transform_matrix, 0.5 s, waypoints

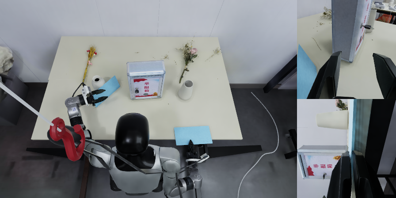R 131 -289 6, 100 -4 -1, -1 1 -100, 2. L 351 183 158, 41 -91 -11, -91 -42 6, 41. Camera -137 -42 1019, 47 -1 -88, 0 -100 1
right matrix: -0.037 -0.012 0.999 0.131 -0.999 0.005 -0.037 -0.289 -0.005 -1.000 -0.012 0.006; gripper: 0.002
left matrix: 0.096 -0.907 0.410 0.351 -0.071 -0.418 -0.906 0.183 0.993 0.058 -0.105 0.158; gripper: 0.041

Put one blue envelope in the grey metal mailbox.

right matrix: 0.166 0.154 0.974 0.153 -0.961 -0.196 0.195 -0.253 0.221 -0.968 0.116 0.065; gripper: 0.000
left matrix: 0.096 -0.907 0.411 0.351 -0.074 -0.418 -0.905 0.183 0.993 0.056 -0.107 0.158; gripper: 0.040
